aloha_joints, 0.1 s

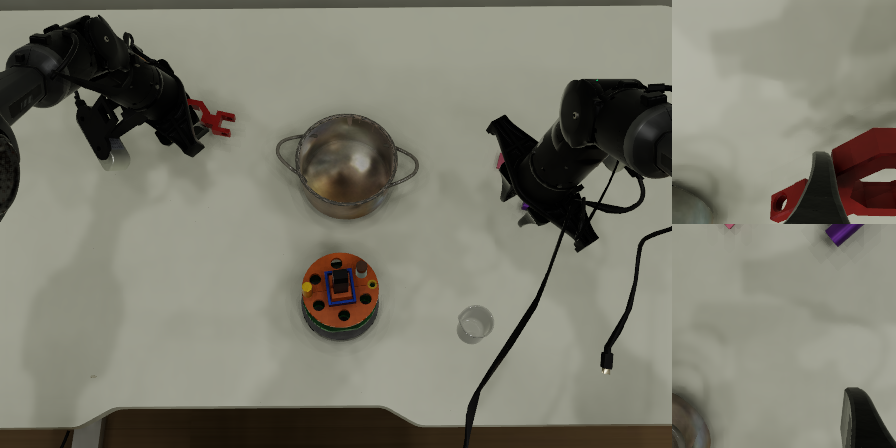R joints 13 113 -66 10 44 62, 343 -204 107, 1 12 -99, -83 -56 -8, 27. L joints -5 133 -90 -26 38 -111, 476 199 57, 20 -32 -93, 83 56 -1, 46. Camera 6 -3 885, 37 1 -93, 3 -100 0
[-0.082, 2.324, -1.579, -0.455, 0.670, -1.939, 0.46, 0.230, 1.980, -1.149, 0.172, 0.765, 1.084, 0.27]

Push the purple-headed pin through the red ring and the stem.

[-0.082, 2.324, -1.579, -0.455, 0.670, -1.939, 0.40, 0.146, 2.055, -1.196, 0.203, 0.741, 1.421, 0.28]
